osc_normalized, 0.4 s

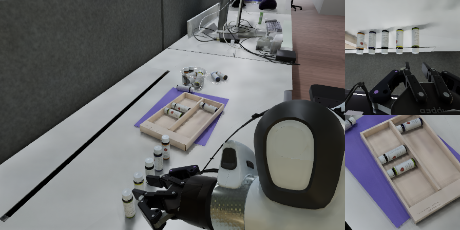R 527 438 118, 88 -21 -42, 23 97 0, 36. Camera 371 687 478, 31 -77 -55, -93 -37 0

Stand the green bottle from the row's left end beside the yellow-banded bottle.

[-0.027, -0.091, 0.071, 0.000, 0.000, 0.000, 0.18]
